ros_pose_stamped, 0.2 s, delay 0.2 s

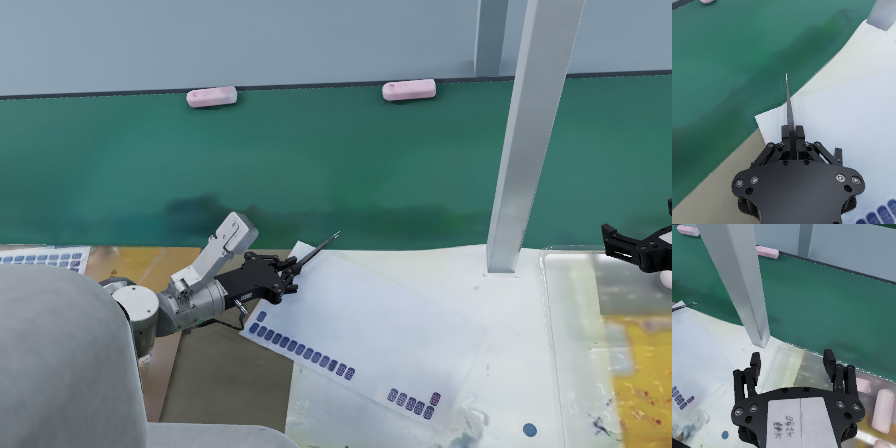R 366 -417 255, 76 33 -56, 41 -91 3, 70. L 427 16 30, 60 -64 -48, -72 -69 1, 7. Camera 4 -198 830, 52 16 -84, 9 -99 -13
right_pose: {position: {x: 0.3665, y: -0.4168, z: 0.2549}, orientation: {x: -0.861, y: -0.191, z: -0.463, w: 0.087}}
right_gripper: {position: 0.0698}
left_pose: {position: {x: 0.4269, y: 0.0159, z: 0.0297}, orientation: {x: 0.793, y: -0.336, z: 0.465, w: 0.204}}
left_gripper: {position: 0.0073}

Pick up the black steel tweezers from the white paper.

left_pose: {position: {x: 0.4417, y: 0.0413, z: 0.0306}, orientation: {x: 0.844, y: -0.210, z: 0.476, w: 0.134}}
left_gripper: {position: 0.0000}
